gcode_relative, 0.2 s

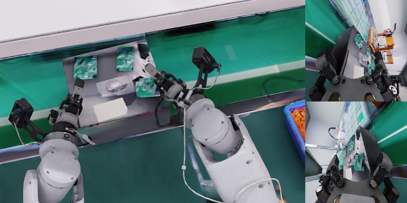R 675 -76 164, 88 30 -36, -14 -56 -82, 108. L 661 158 165, 92 -15 -36, 23 -54 81, 114. Camera 247 36 900, 43 -9 -90, -21 -98 0

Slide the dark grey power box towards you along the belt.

T1 G91 G1 X-5.9 Y1.0 Z0.3 A0.2 B0.0 C0.3 S102.1
T2 G91 G1 X-5.9 Y0.3 Z0.1 A-0.1 B-0.1 C0.0 S108.5
